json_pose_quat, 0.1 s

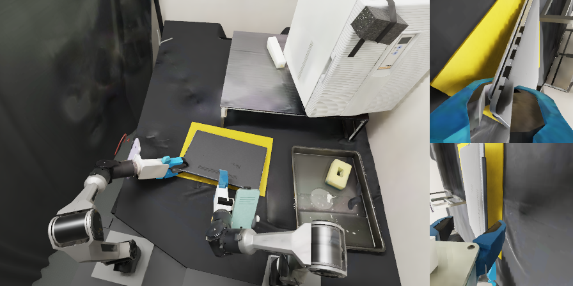R 255 -38 94, 73 -2 -68, -68 7 -73, 85. L 339 109 50, 48 -70 -53, 42 -34 84, 19. Camera -111 -40 969, 53 3 -85, 8 -100 1
{"right": {"position": [0.255, -0.038, 0.094], "rotation": [0.288, -0.621, 0.674, -0.278], "gripper": 0.085}, "left": {"position": [0.339, 0.109, 0.050], "rotation": [0.475, 0.812, 0.321, 0.107], "gripper": 0.019}}

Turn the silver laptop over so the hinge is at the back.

{"right": {"position": [0.262, -0.067, 0.113], "rotation": [0.295, -0.634, 0.671, -0.248], "gripper": 0.086}, "left": {"position": [0.343, 0.109, 0.070], "rotation": [0.486, 0.794, 0.356, 0.082], "gripper": 0.000}}
